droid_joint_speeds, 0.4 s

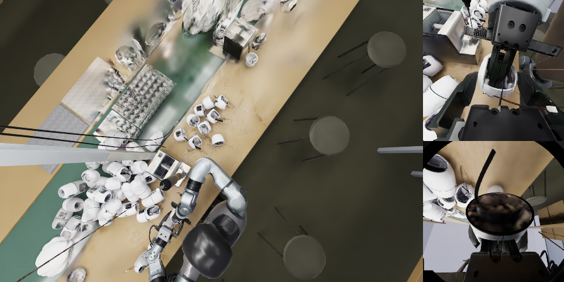R joints -98 -26 69 -25 -84 -50 23, 152 128 146, 2 67 -74, -100 -2 -5, 0. L joints -47 123 -73 -36 -68 -20 -48, 151 119 159, 8 -84 -54, -98 -16 11, 67. Camera 202 -209 997, 5 -7 -100, -79 -61 0

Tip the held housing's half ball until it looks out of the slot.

[-0.21, -0.32, -0.15, -0.18, 0.42, -0.15, 0.02, 1.00, 0.00, 0.01, 0.01, -0.02, -0.01, 0.00, 0.02, 0.68]
